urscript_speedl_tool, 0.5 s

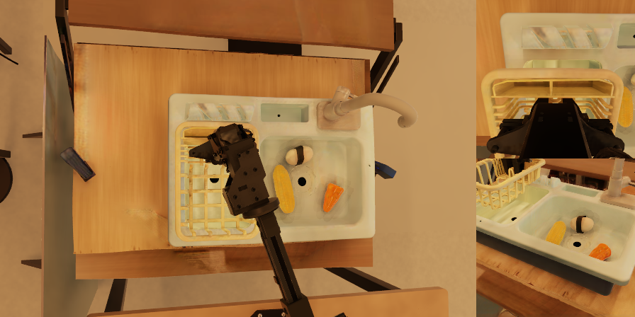R 115 658 30, 1 100 1, 100 -1 1, 18. Camera 796, 22 97 4, 98 -22 0

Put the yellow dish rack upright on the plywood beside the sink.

speedl(in_tool([-0.028, -0.142, -0.015, 0.00, 0.04, -0.03]), a=5)
rq_move(255)
